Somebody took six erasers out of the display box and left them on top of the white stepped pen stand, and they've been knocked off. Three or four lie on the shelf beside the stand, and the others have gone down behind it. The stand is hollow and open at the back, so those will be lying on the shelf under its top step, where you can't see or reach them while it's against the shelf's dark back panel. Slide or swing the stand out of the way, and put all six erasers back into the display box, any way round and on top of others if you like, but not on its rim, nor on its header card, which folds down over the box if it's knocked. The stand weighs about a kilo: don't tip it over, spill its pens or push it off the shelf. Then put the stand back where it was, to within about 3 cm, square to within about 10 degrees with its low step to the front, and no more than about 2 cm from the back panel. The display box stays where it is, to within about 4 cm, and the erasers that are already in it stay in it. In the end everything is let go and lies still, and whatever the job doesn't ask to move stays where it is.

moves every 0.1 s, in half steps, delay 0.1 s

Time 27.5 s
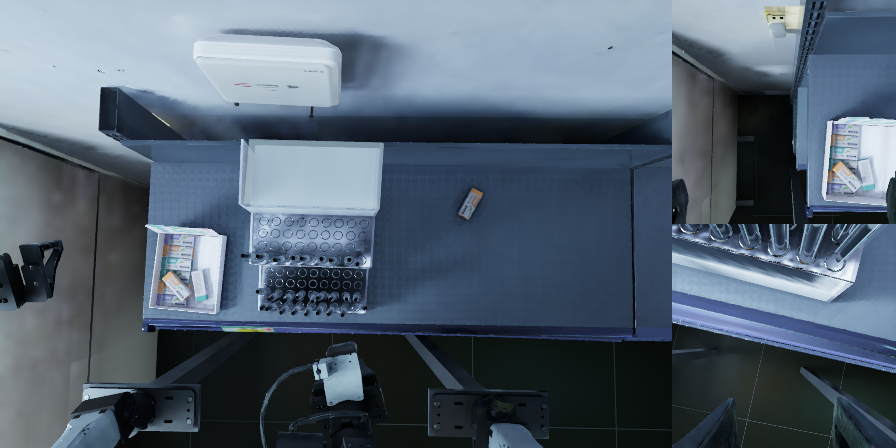C586 R508699209496588547598495518048 L400650259498589546600503499098

R625480573508540510500
R614484579506534508500
R596490584504526502500
R582494584502520500500
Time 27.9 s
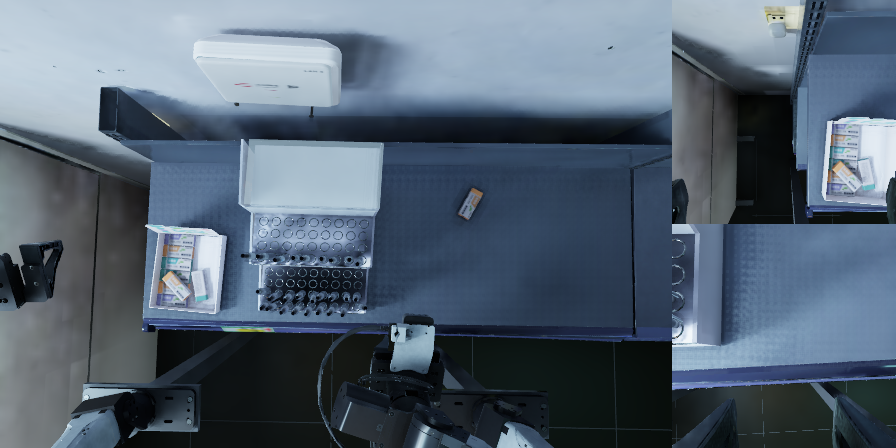C586 R528698223505587548600499491048 L400650259498589546600503499098

R566498589502514498500
R560502591500512498500
R559506602498512496500
R557510612496514496500
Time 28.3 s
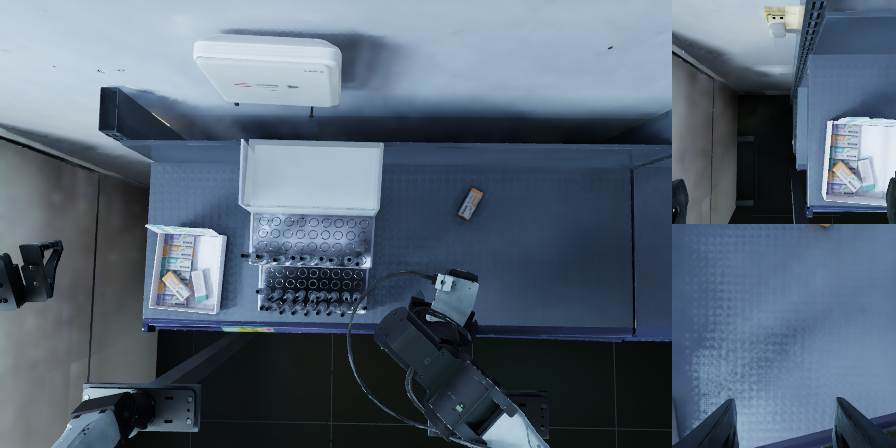C586 R540700240512587547597500475048 L400650259498589546600503499098

R554508624496518498500
R550500636500520502500
R546504634504520502500
R546510628504520502500
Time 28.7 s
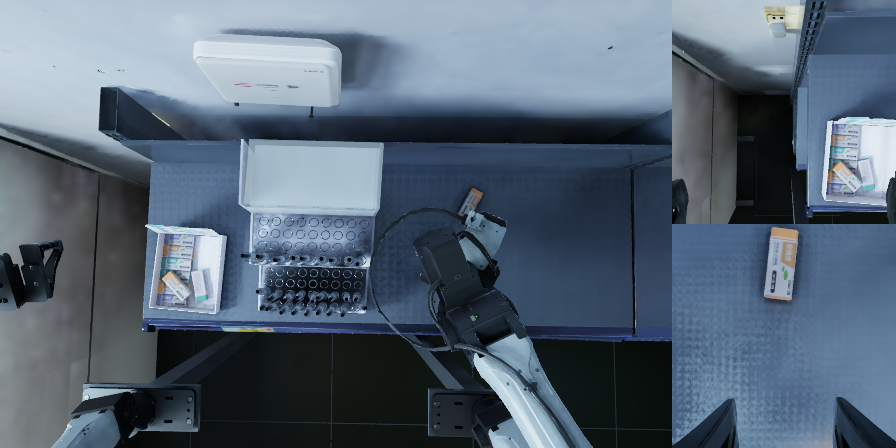C586 R551706261520589540591497460048 L400650259498589546600503499098

R532520595504514502500
R521526569506510502500
R506510540506504502500
R499492526506500502500
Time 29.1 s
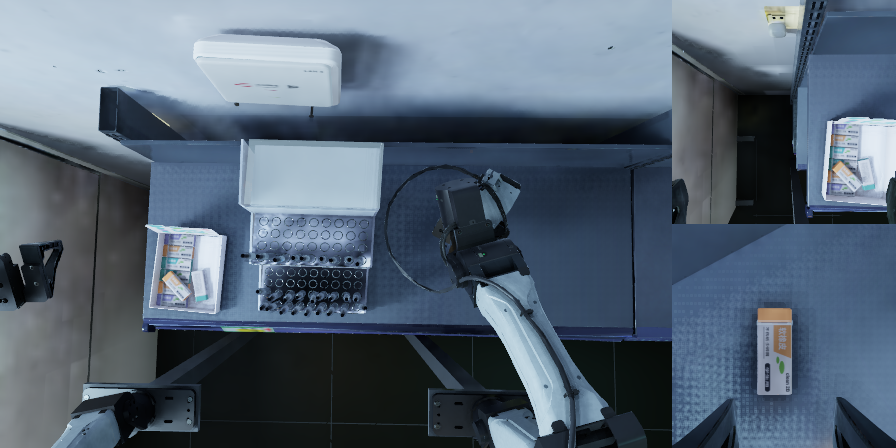C586 R556714271524590537588496453048 L400650259498589546600503499098

R495478522508500502500
R495474522510500502500
R495474522510500502500
R495474522510500502500
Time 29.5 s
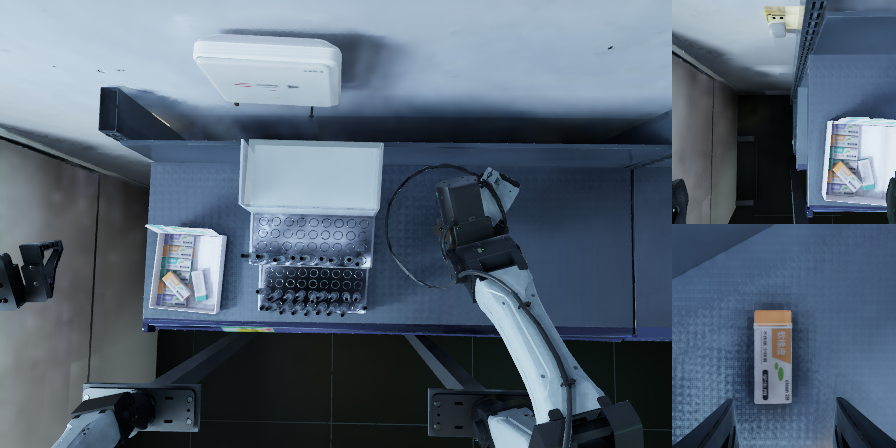C586 R556714272523590537588496453048 L400650259498589546600503499098

R495478518508500502500
R496484510506500502500
R498490504
R500492502
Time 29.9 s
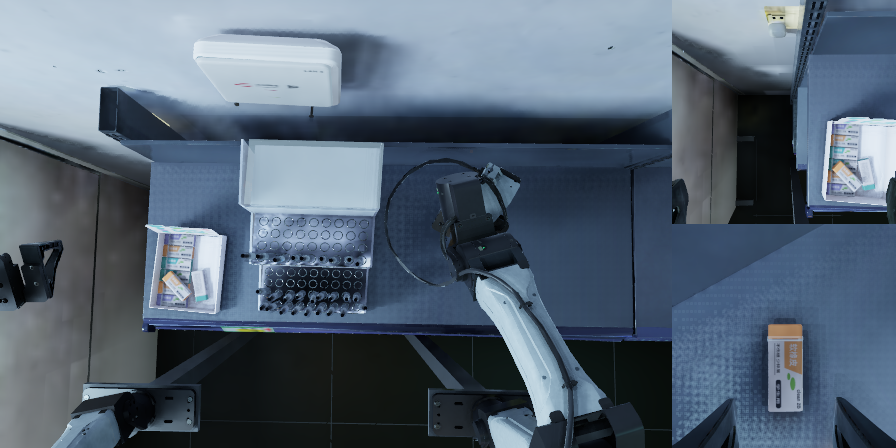C586 R555712274523589539588498453048 L400650259498589546600503499098

R500492502
R500492502
R500492502
R500492502
R500494500
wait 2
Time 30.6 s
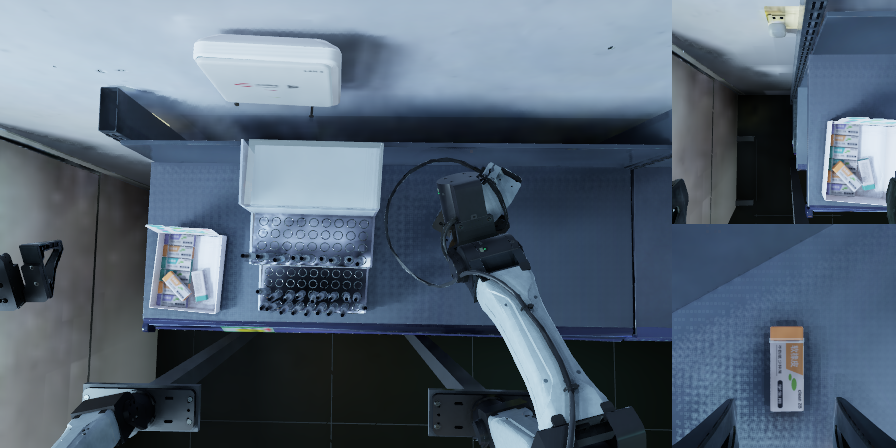C586 R555711274522589540588499453048 L400650259498589546600503499098

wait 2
R506516506
R513528511
R517546511
R516566503490500498500
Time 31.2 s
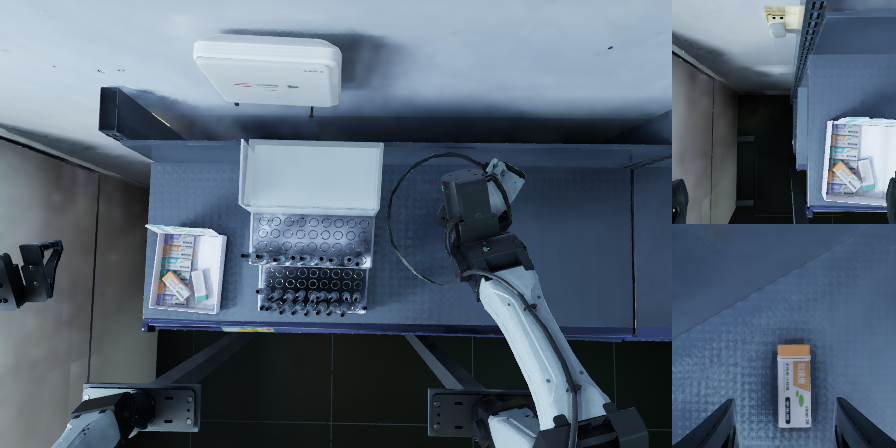C586 R557710279522586546588504452048 L400650259498589546600503499098

R512574491486500497500
R509572484484500497500
R507558478484498497500
R507550476484498497500
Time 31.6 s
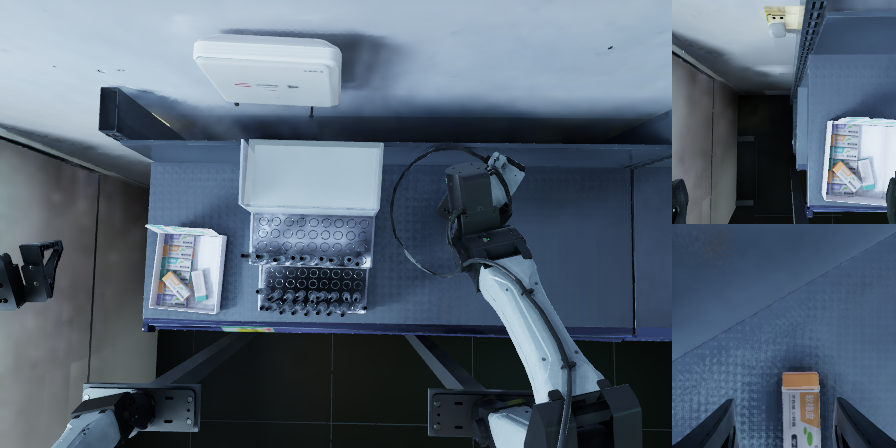C586 R558715281522586546588503452048 L400650259498589546600503499098

R505544474486500497500
R505544474486500499500
R505544474486500499500
R505544474486500499500
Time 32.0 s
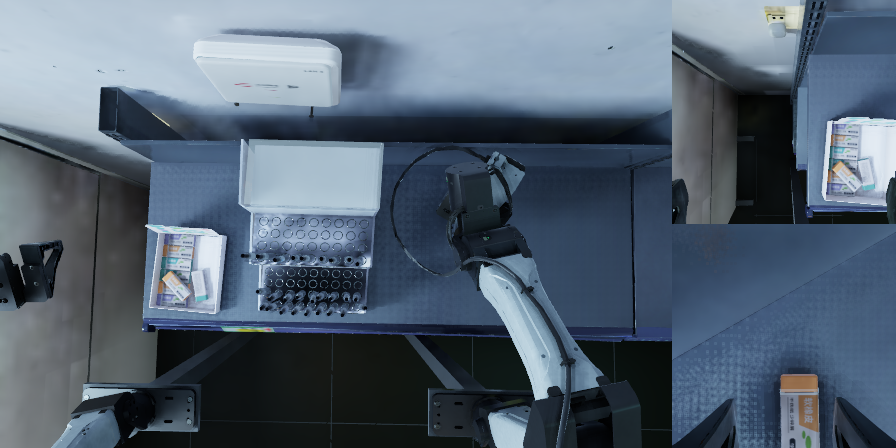C586 R558716281522587545588502452048 L400650259498589546600503499098

R503536480488500499500
R501520488494500498500
R502506496
hold
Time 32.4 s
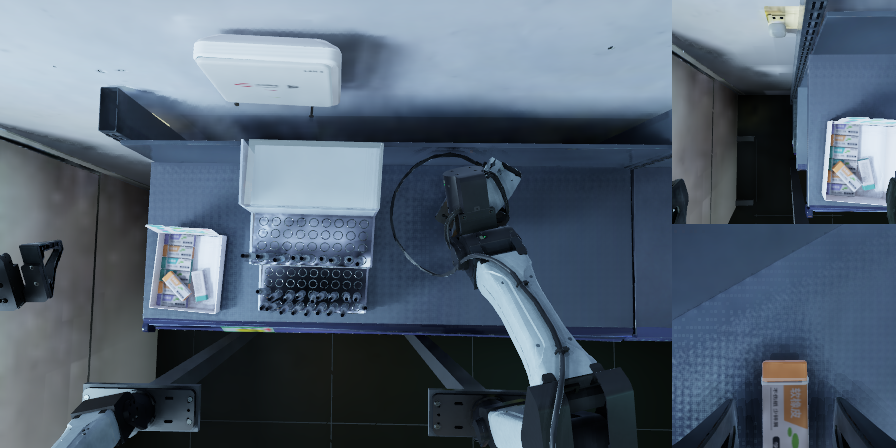C586 R558720278523589540588499452048 L400650259498589546600503499098

hold
hold
R500500500500500500460
R500500500500500500460
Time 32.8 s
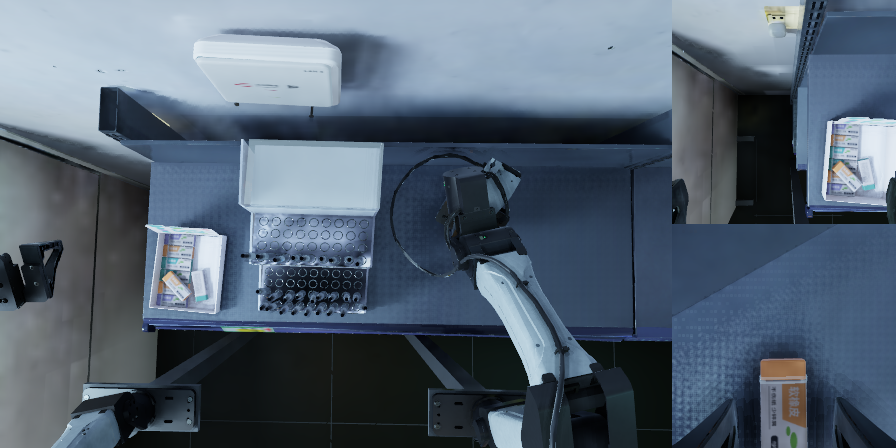C586 R558720278523589540588499452038 L400650259498589546600503499098

R500500500500500500472
R500500500500500500481
R500500500500500500481
R500500500500500500481
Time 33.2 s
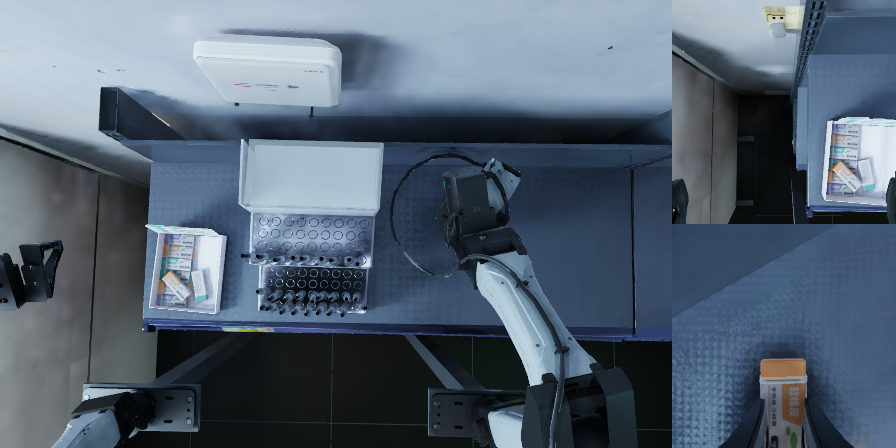C586 R558720278523589540588499452019 L400650259498589546600503499098

R496472492
R491444482
R472420449504494500490
R453400430512488501490
R434404403516482501490
R435426383514482499490
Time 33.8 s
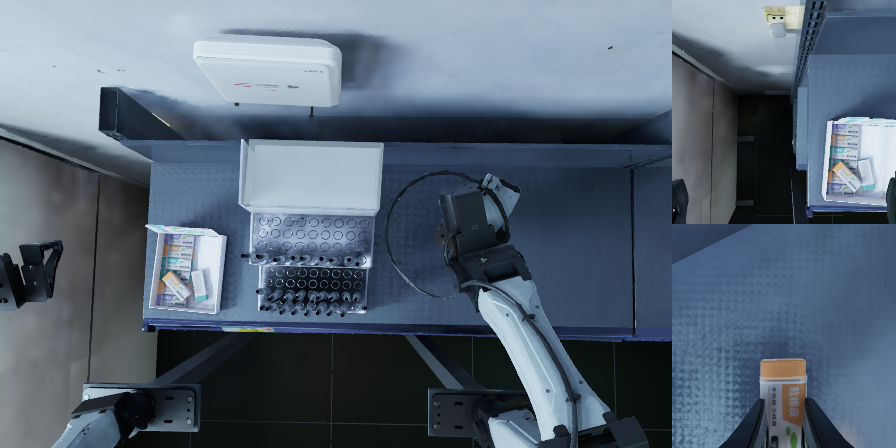C586 R554711267521590538590497457019 L400650259498589546600503499098

R440448375512484499490
R442456374514486499490
R447462384514488501490
R449466394514492503490
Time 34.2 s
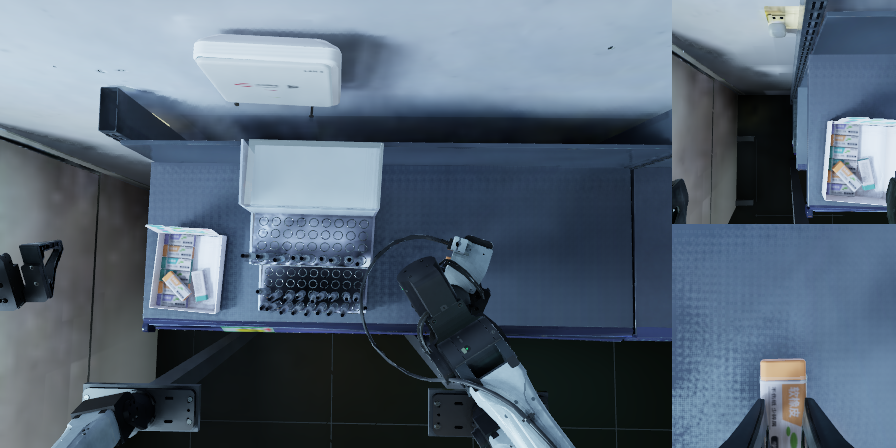C586 R542703241515589543597496475019 L400650259498589546600503499098

R450470408514496503490
R446474416514500505490
R437474423516500507490
R423470427516502509490
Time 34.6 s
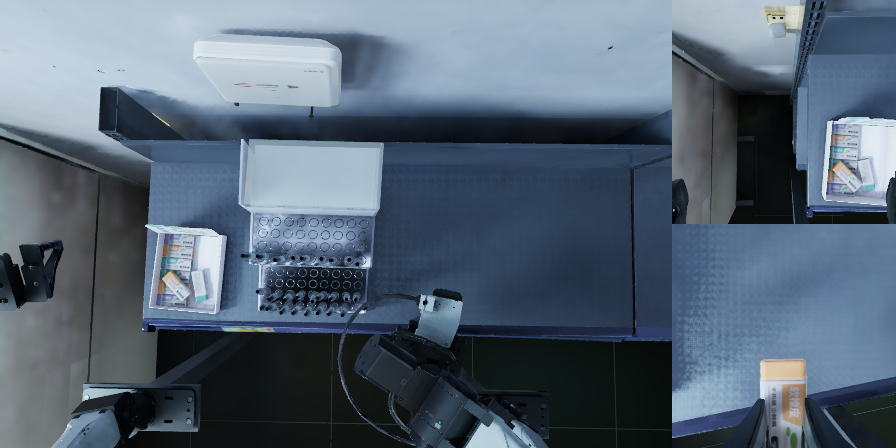C586 R533702225512589545599494485019 L400650259498589546600503499098

R393468437517500511490
R371468440517498515490
R356472452515494515490
R350476465513492513490
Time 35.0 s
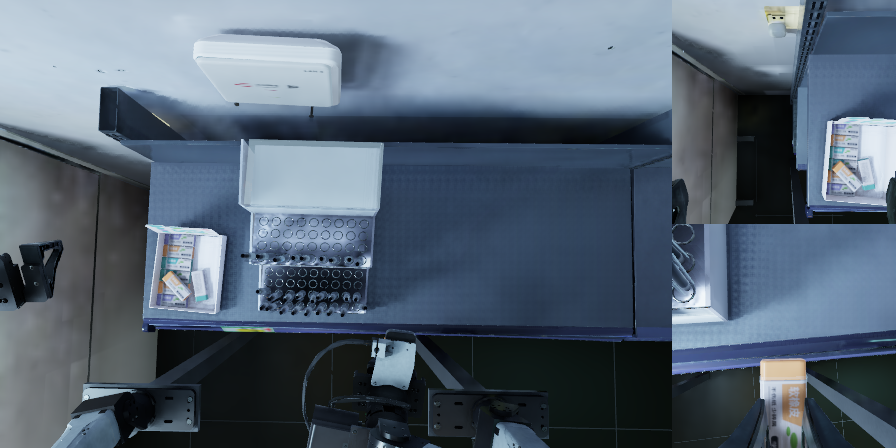C586 R513700211508587549600494495019 L400650259498589546600503499098

R343480485513490511490
R338482495512484509490
R336484509512482509490
R337484515510476508490
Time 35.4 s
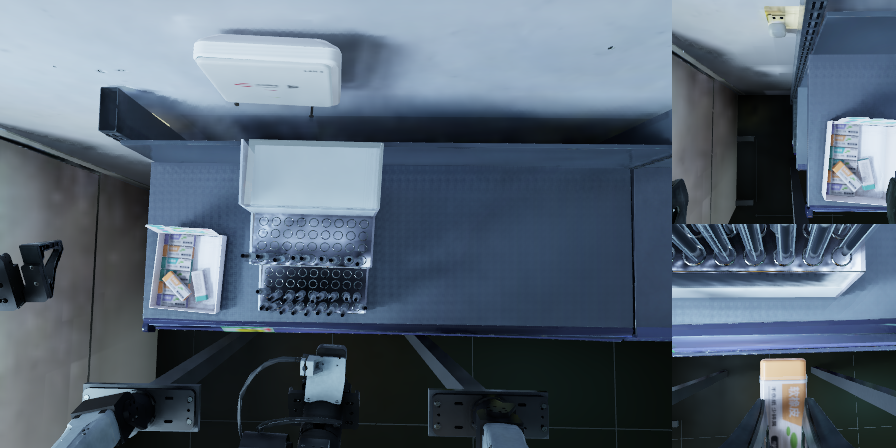C586 R488701209503586551600496500019 L400650259498589546600503499098

R339486525510474506490
R343486533510472504490
R352488545512472501490
R360488556512474501490
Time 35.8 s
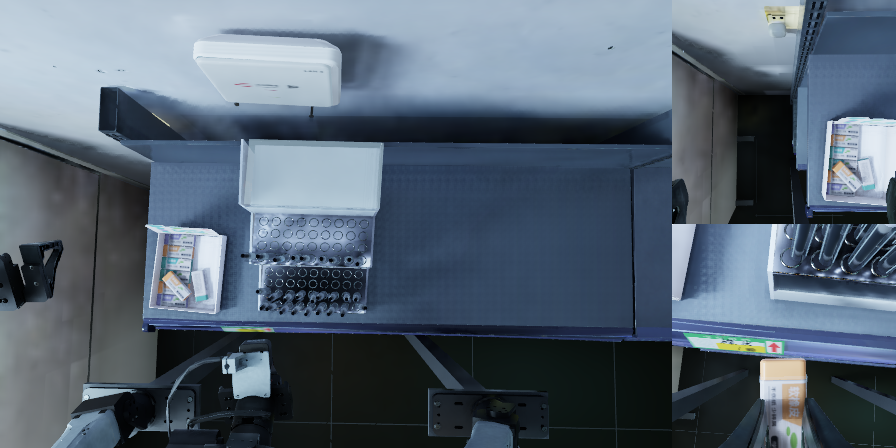C586 R462703211494585552599499514019 L400650259498589546600503499098

R377488577512476499490
R392488591510476500490
R420490602510478500490
R438494603508478500490
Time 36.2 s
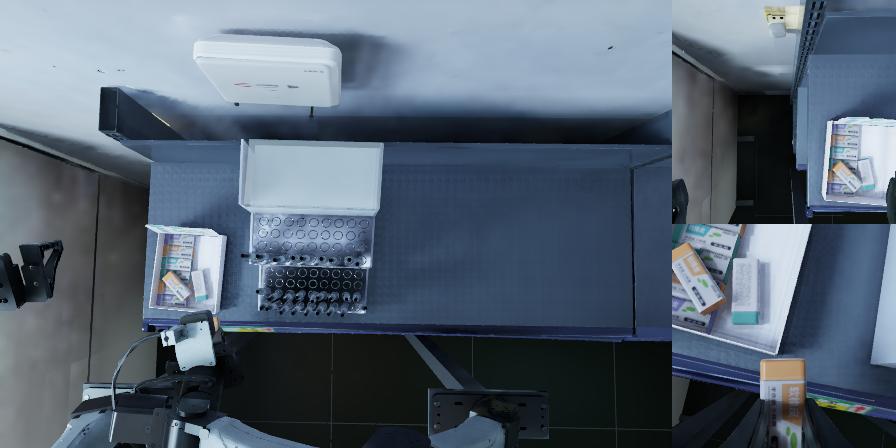C586 R444705225488583554597499523019 L400650259498589546600503499098

R454504588506482498490
R459514572502486498490
R470526541502490498490
R477534519500492500490
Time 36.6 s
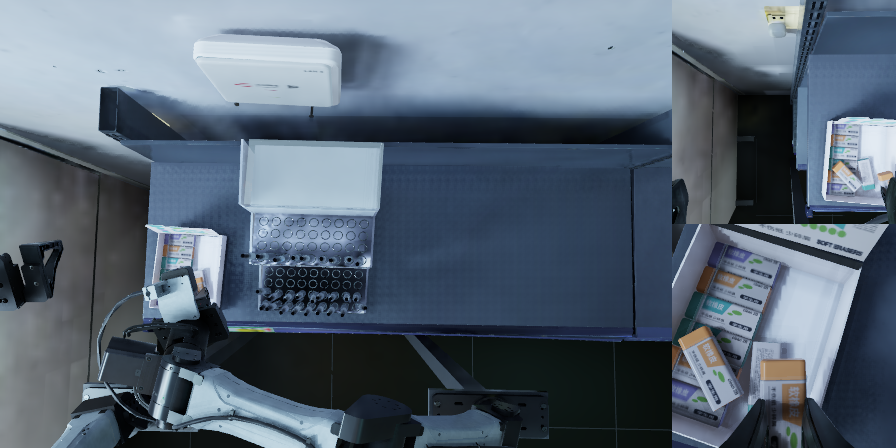C586 R439709239486583555596497528019 L400650259498589546600503499098

R484524503
R492520496
R500518496
R500512496
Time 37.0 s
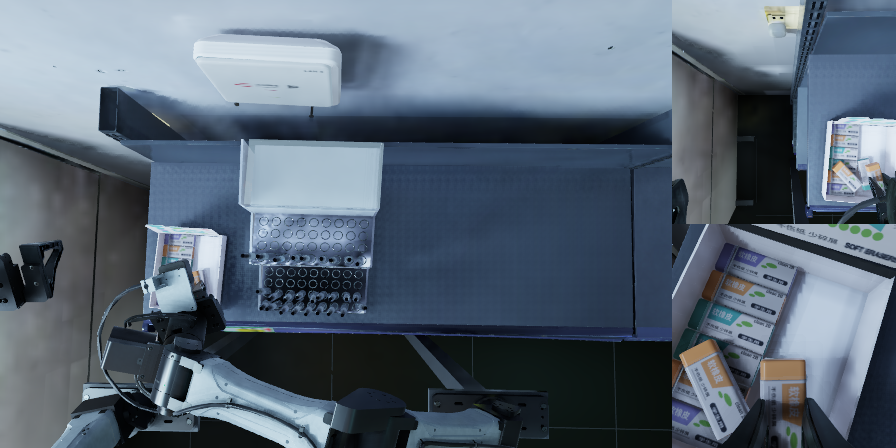C586 R437712239484582555595499530019 L400650259498589546600503499098

R500506498500500500514
R498504498500500500513
R500504498500500498510
hold
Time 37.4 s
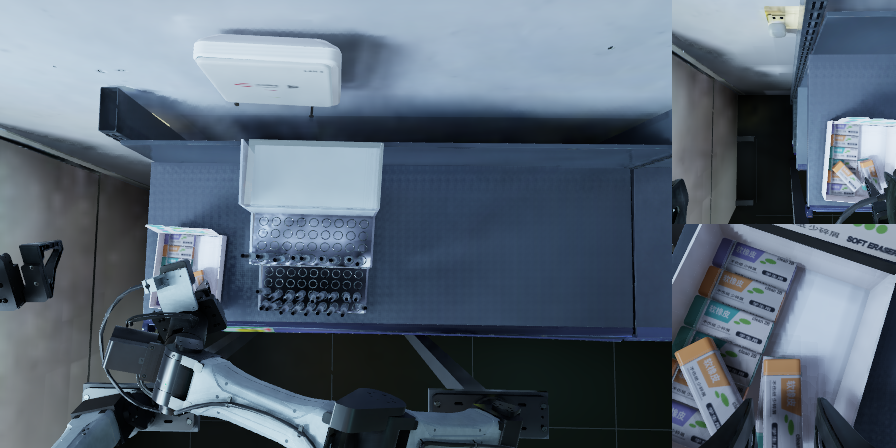C586 R437712239484582555595499530031 L400650259498589546600503499098

hold
hold
R498498498
R496494500
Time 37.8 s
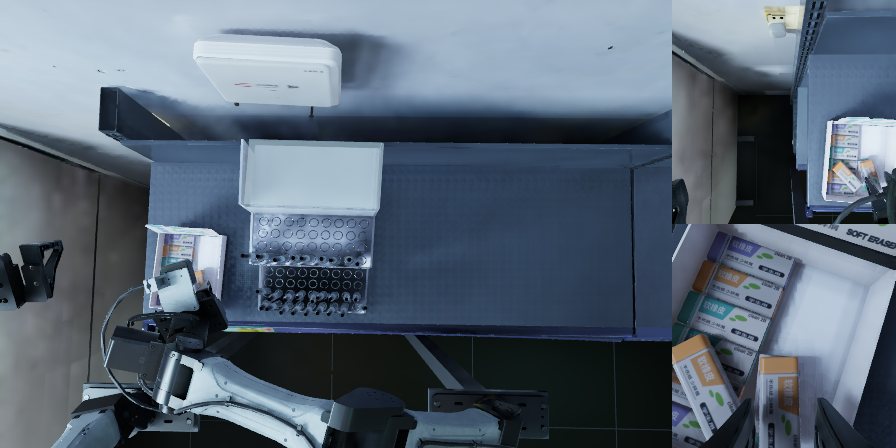C586 R437713239485583554595497530031 L400650259498589546600503499098

R496494500
R496494500
R498496500
R498496502
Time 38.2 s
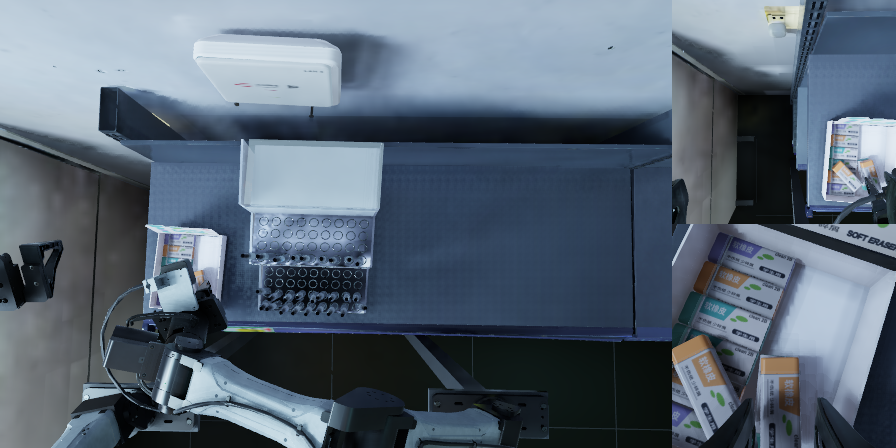C586 R437713239485583554595498530031 L400650259498589546600503499098

R498496502
hold
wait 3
R502474500
R502448500
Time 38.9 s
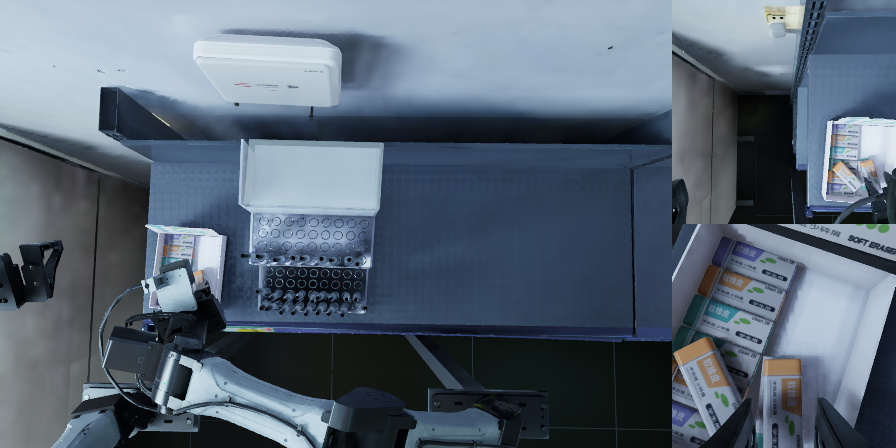C586 R437712239486583554595497530031 L400650259498589546600503499098

R508402492
R515372485502500506500
R537358470502500508500
R548336456505500514500
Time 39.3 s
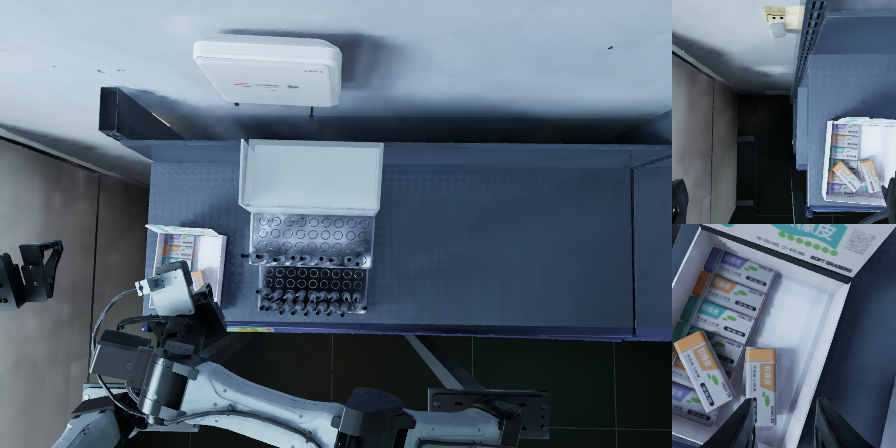C586 R442701238491585553595491530031 L400650259498589546600503499098

R566320455505500518500
R580318458505500518500
R597338484505502514515
R602358505504504510515
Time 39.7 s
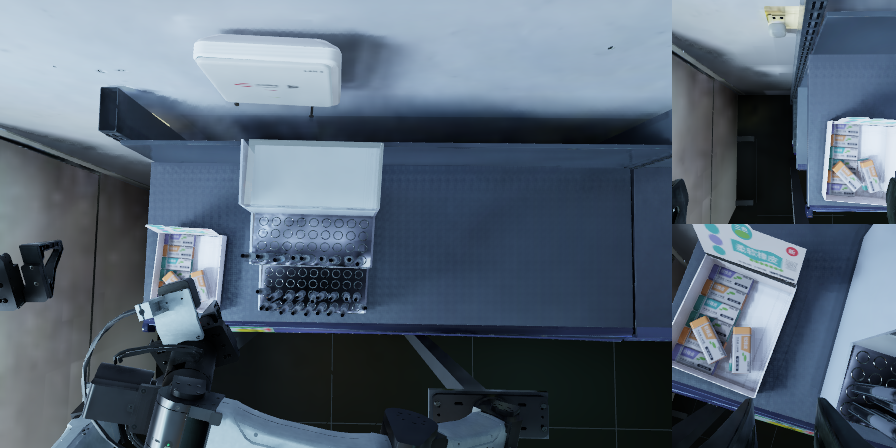C586 R451678232487584553595496531035 L400650259498589546600503499098

R609374527502504506507
R614380545
R617386563502508508500
R621390565502512510500
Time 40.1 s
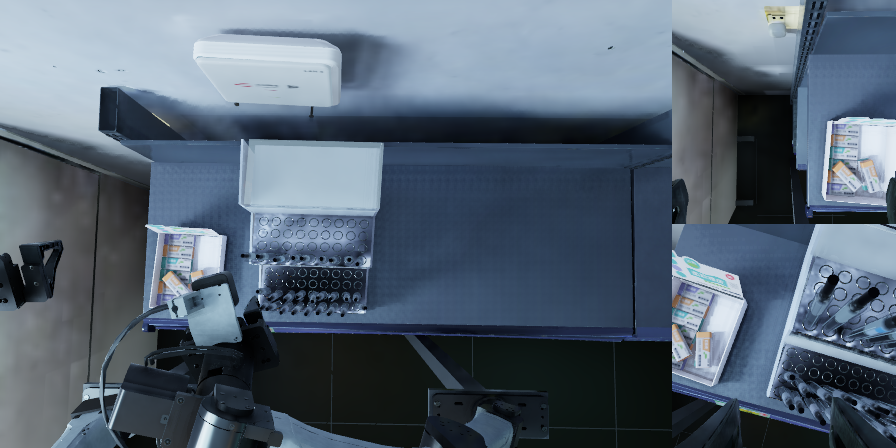C586 R468661237490584554596494527045 L400650259498589546600503499098

R623412571502516510500
R626432577502518510500
R628460580502518508500
R626482583500518506500
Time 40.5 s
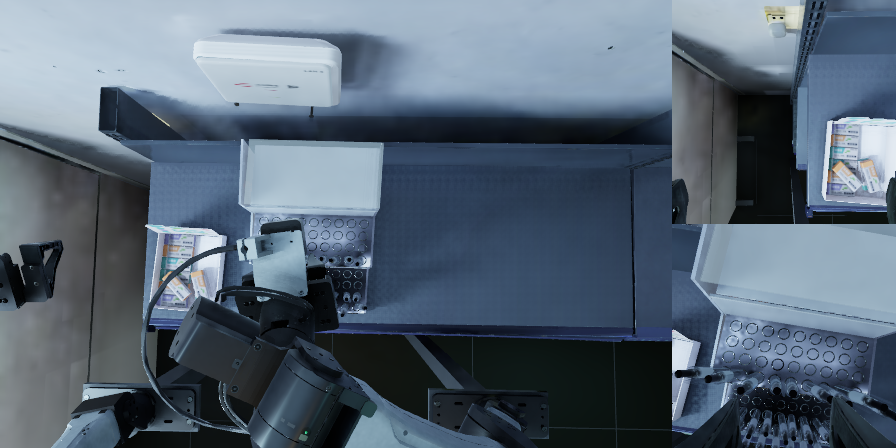C586 R490649255495582557599497512045 L400650259498589546600503499098

R616504581498516502500
R604516578498514502500
R571528561498506502500
R548530544498502502500
